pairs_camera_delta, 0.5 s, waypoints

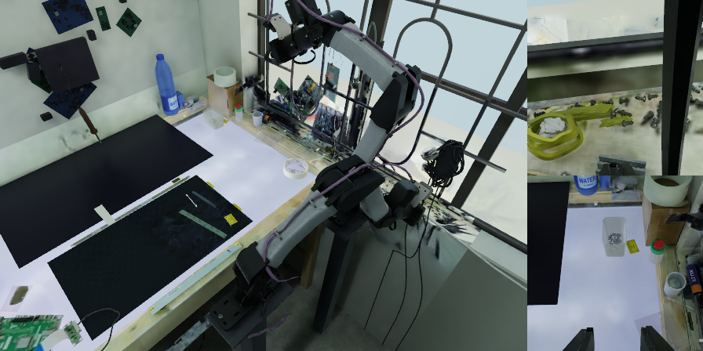R 21 -358 1035, -57 2 82, 71 -49 51, 20. L 498 99 1125, 74 -5 67, 57 56 -60, 0. Camera 856, 0 -73 -69

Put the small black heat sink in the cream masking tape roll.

R: position x=+0 y=+0 z=+0 rotation rx=+0.0 ry=+0.1 rz=+0.1 grip=+1 | L: position x=+1 y=-3 z=-4 rotation rx=-0.3 ry=-0.1 rz=+0.1 grip=+1
